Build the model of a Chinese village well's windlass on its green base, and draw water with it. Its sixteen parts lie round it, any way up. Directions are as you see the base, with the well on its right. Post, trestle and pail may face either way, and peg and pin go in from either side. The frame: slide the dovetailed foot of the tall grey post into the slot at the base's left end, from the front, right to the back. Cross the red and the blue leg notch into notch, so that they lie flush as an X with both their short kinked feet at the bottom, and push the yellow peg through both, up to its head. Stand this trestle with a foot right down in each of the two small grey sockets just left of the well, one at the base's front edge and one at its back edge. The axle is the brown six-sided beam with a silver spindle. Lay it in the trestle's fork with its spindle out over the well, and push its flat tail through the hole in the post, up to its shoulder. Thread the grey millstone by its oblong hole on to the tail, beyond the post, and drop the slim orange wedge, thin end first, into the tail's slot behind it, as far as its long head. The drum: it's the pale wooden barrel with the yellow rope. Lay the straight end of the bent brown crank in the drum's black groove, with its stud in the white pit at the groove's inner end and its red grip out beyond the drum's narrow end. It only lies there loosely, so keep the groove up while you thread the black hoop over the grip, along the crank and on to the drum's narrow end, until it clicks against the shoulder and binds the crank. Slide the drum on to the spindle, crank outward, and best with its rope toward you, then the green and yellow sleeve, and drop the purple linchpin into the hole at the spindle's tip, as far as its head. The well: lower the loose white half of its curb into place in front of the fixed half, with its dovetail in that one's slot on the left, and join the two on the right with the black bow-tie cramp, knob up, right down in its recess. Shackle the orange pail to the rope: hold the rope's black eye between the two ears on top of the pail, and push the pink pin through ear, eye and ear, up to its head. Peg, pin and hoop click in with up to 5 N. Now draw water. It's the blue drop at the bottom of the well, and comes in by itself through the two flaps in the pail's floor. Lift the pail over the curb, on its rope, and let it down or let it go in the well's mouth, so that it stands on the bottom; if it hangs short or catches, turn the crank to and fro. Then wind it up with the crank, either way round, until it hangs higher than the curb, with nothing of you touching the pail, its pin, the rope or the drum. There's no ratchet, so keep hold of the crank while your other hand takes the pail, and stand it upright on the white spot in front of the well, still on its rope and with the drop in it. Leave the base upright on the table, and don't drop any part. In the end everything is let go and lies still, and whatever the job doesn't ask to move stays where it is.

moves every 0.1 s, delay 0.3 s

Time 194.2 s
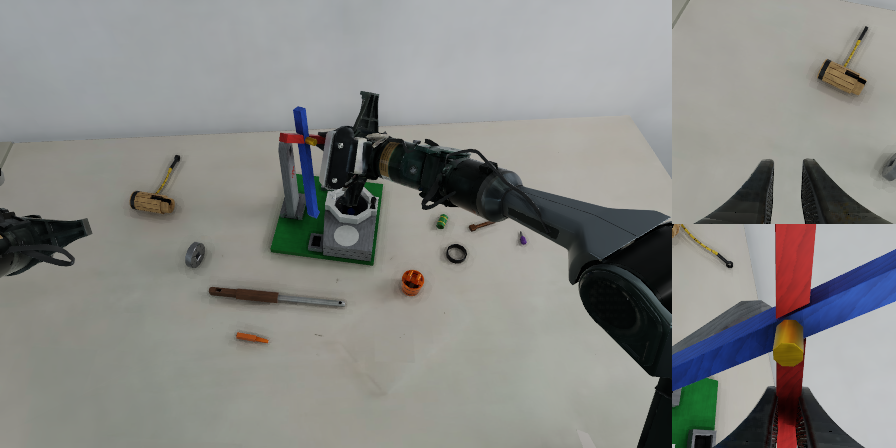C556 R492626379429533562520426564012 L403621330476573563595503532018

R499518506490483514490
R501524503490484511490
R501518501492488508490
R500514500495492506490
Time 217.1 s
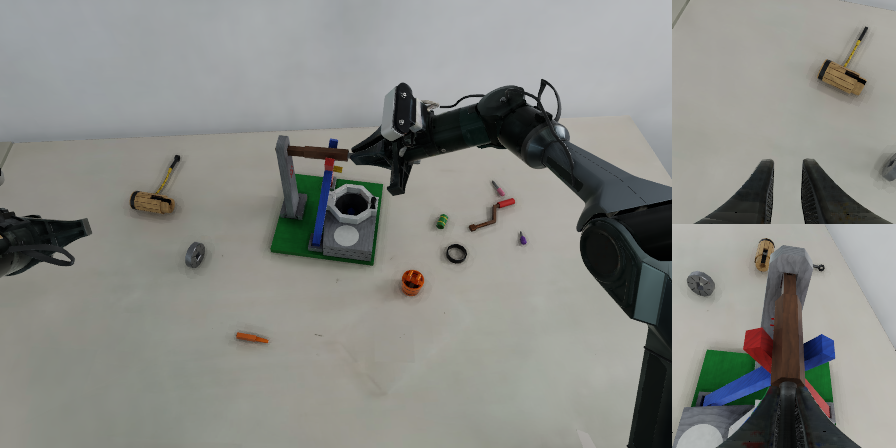C556 R506632375416551520515485598010 L403621330476573563595503532017

R499505501501500504491
R498506501500500505491
R499505501500501505491
R500505501500501505491
R501504501500500504491
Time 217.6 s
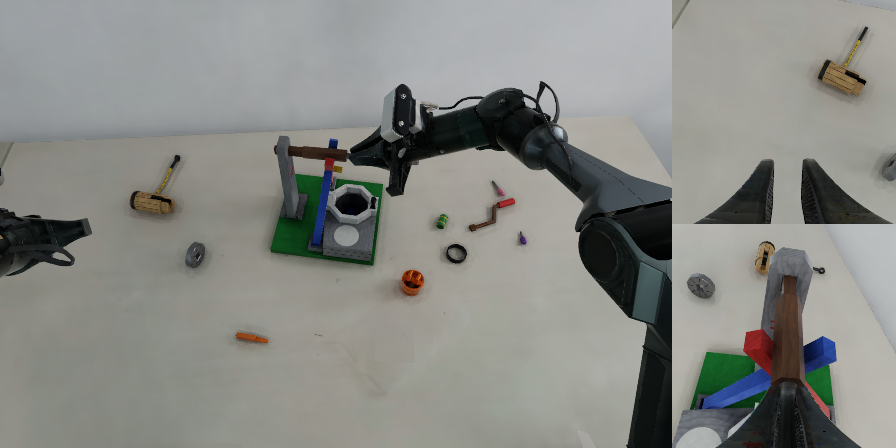C556 R505633376415548520515485598010 L403621330476573563595503532017

R502503501
R499502500
R496501500
R495501500
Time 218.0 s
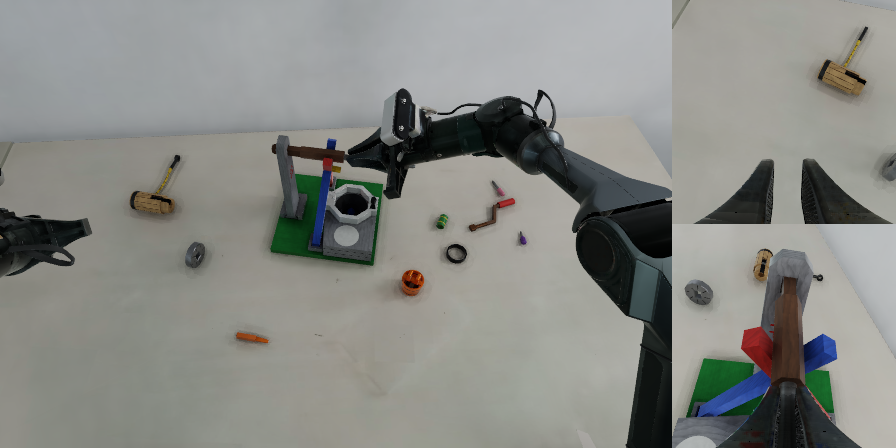C556 R504633376414546521515485598010 L403621330476573563595503532017

R492501501
R490501501
R500500500500500500491
R500500500
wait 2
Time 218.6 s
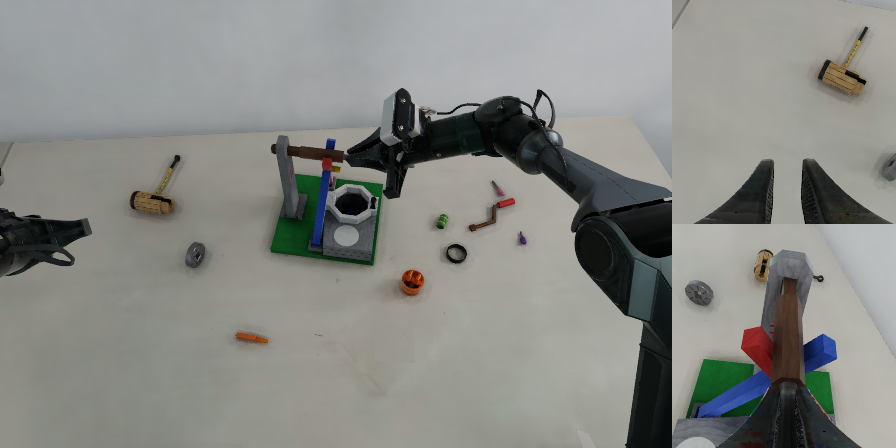C556 R504633376413546520515485598010 L403621330476573563595503532017

R496500500
R493500501
R493500501
R493500501
R491501501499500501491
R491501501
R489501501
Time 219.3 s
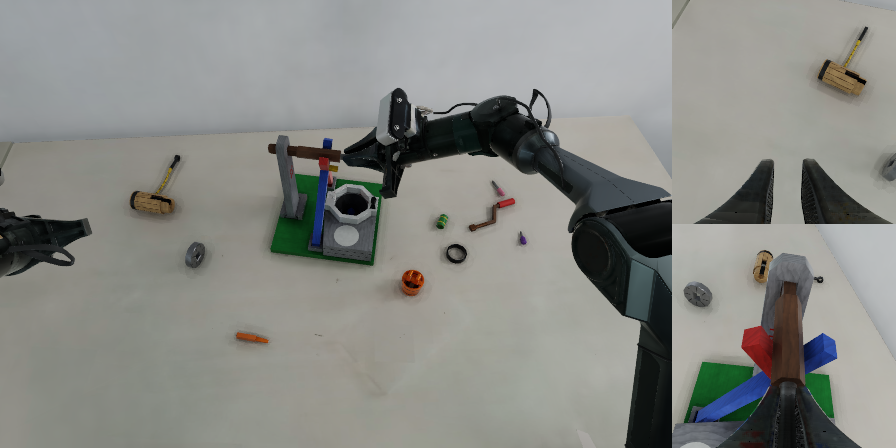C556 R503633376414546521515484598010 L403621330476573563595503532017

R500500500500500500491
R500500500
hold
hold
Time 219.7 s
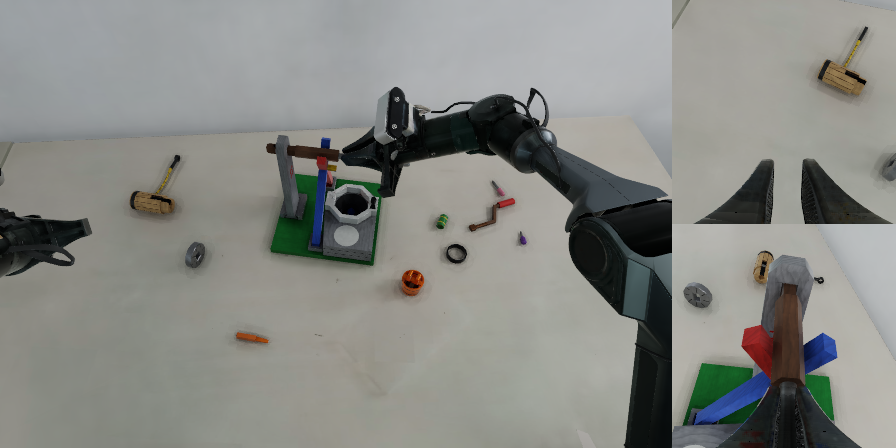C556 R502633376414546520515485598010 L403621330476573563595503532017

hold
hold
R498500501
R496500501
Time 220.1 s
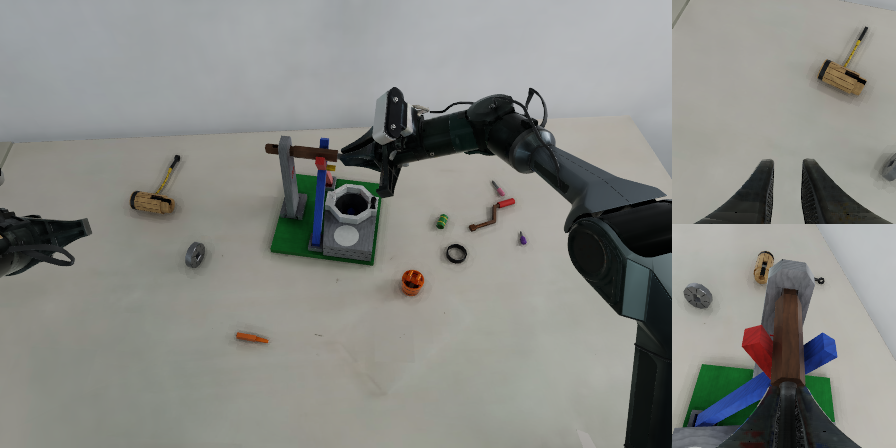C556 R501633376414546520515485598010 L403621330476573563595503532017

R494500501499501501491
R493500501
R495500501
R497500501
R498500501
R498500501
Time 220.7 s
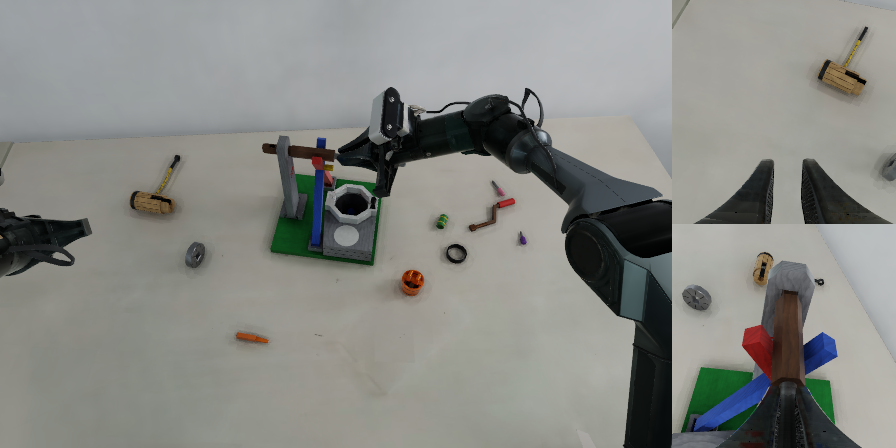C556 R500633376414546521515484598010 L403621330476573563595503532017

hold
hold
hold
hold
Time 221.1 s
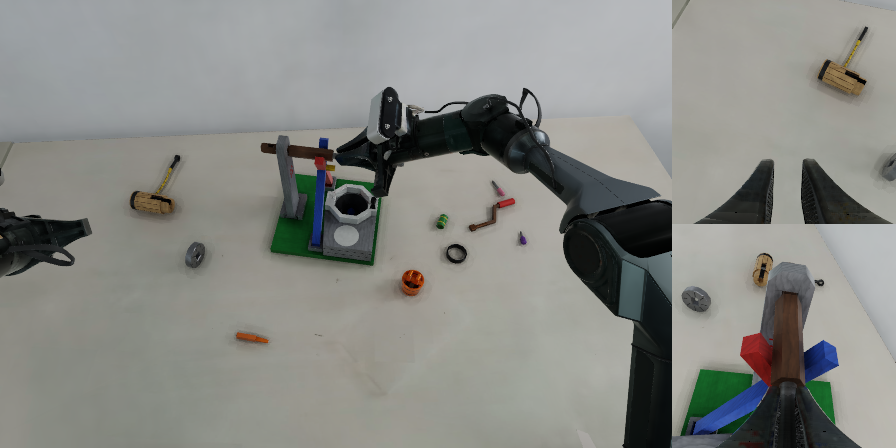C556 R499633376414546521515485598010 L403621330476573563595503532017

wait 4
L503505502499499497540
L507510504497498494540
L511516507496495488527
L514522509495493483507
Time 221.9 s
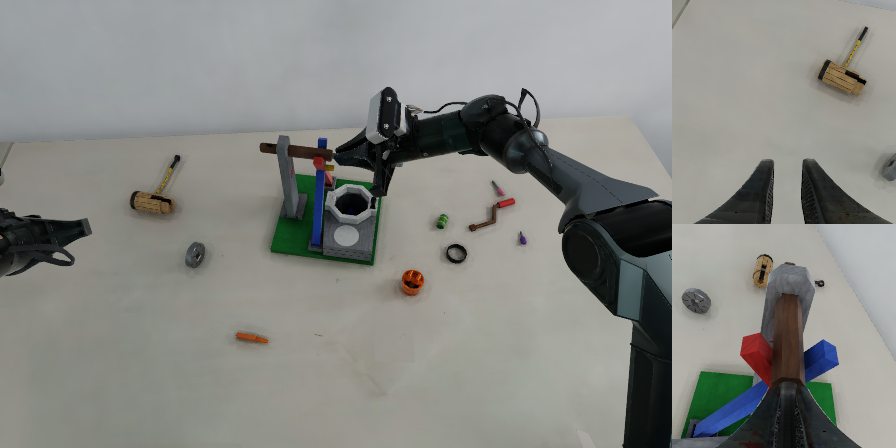C556 R499633376413546521516485598010 L403621330476573563595503532032

L519525510494492479500
L521527510493492478500
L523526510492491478500
L523526509492491478500
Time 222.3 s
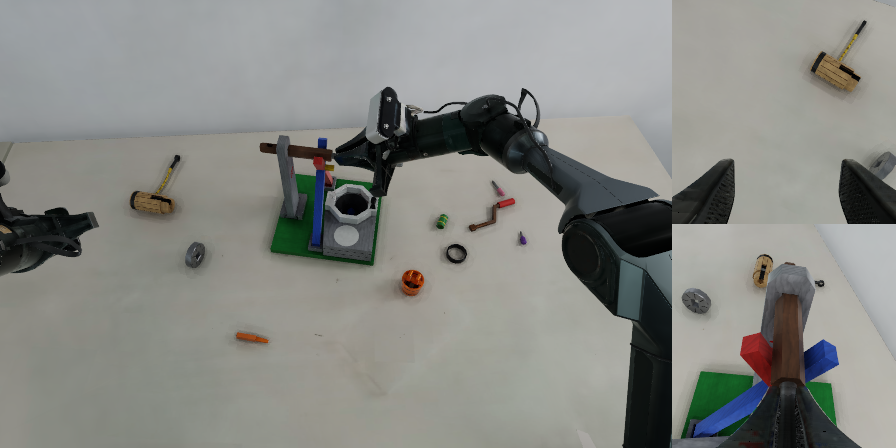C556 R499633376413546521516485598010 L405627333483579559592491539058

L524525509492491478500
L524524509492491478500
L525523509492490479500
L526523508491490479500
